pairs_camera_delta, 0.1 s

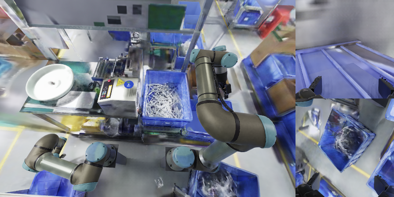R 500 -17 889, 26 88 40, -20 -36 91, 88. L -851 763 1402, 43 78 46, 85 -18 -49, 88. Camera 1798, 1 -48 -88

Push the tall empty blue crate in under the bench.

R: position x=+0 y=+0 z=+0 grip=+1 | L: position x=-1 y=+15 z=-8 rotation rx=+0.0 ry=+0.2 rz=-0.5 grip=-1
